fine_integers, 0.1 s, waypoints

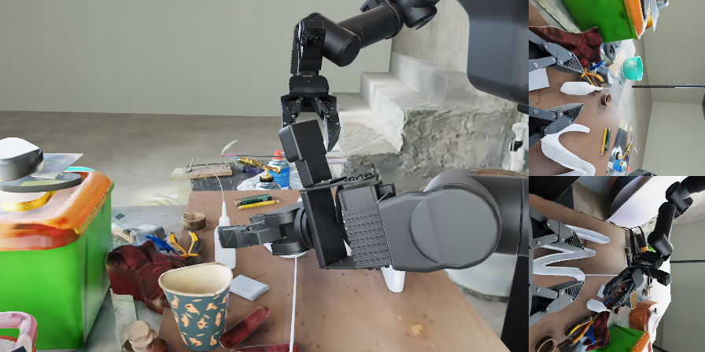R 271 -117 176, 4 85 -53, 100 -5 0, 55. L 396 54 94, 56 -74 -37, -79 -61 0, 56. Camera 399 690 399, -6 -94 -33, -100 6 1
27102,-11717,17589,-16554,-15738,-9159,5547,39639,5370,9393,20253,-9985,13667,5553

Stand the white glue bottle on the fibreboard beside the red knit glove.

27124,-11722,17579,-16639,-15714,-9166,5622,36822,8989,13043,20141,-10145,13629,5642
